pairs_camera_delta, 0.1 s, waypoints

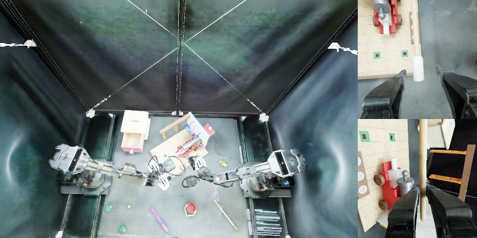R 50 212 1099, -64 -31 70, -28 -76 -59, 8. L -56 280 1062, 46 8 88, 56 74 -36, 44. Camera 1248, 2 -44 -90

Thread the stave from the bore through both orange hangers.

R: position x=-1 y=+1 z=+0 rotation rx=-0.1 ry=+0.1 rz=-0.1 grip=-8 | L: position x=+0 y=-2 z=+1 rotation rx=+0.1 ry=-0.2 rz=-0.1 grip=-44
